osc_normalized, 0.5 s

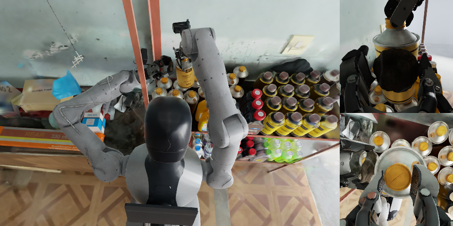R 455 -65 693, 54 14 -83, 26 -97 0, 39. L 446 -4 641, 16 -93 34, -98 -17 -1, 68. Camera -182 -29 1331, 47 2 -88, 5 -100 1

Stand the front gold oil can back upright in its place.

[-0.106, -0.054, -0.024, 0.019, 0.006, 0.000, 1.00, -0.003, 0.388, -0.130, 0.083, 0.034, 0.084, 0.55]
